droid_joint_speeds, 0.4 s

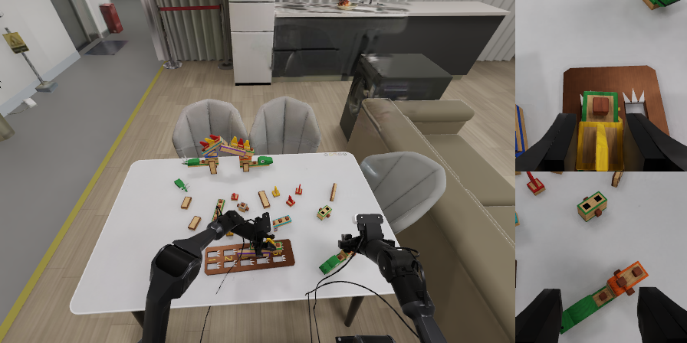R joints -3 55 -46 0 43 0, 270 -304 233, 67 -4 -74, -4 -100 1, 50. L joints -28 123 -83 -57 48 100, 350 -53 66, -2 -69 -73, -100 2 1, 31. Camera -68 23 907, 69 -3 -72, -5 -100 0

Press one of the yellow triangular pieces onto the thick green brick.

[0.00, 0.00, 0.00, 0.00, 0.00, 0.00, 0.37, 0.00, 0.10, 0.07, 0.00, -0.06, 0.06, 1.00]
